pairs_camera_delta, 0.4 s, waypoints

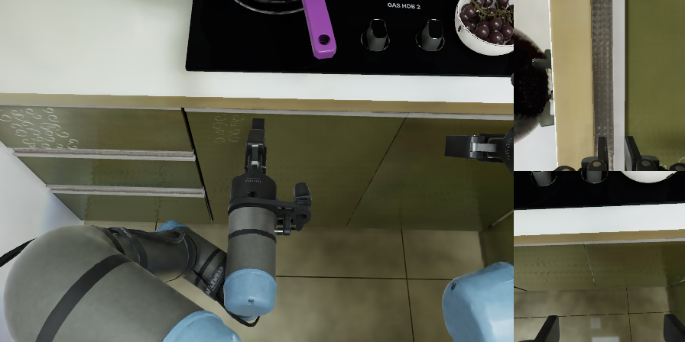R 315 -32 657, 1 -7 100, 100 4 -1, 87. L 3 -76 854, 6 -84 54, 1 54 84, 18. Camera 694, 0 -41 -91

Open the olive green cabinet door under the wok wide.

L: position x=+1 y=+0 z=+12 rotation rx=+7.3 ry=-1.3 rz=-1.6 grip=+1
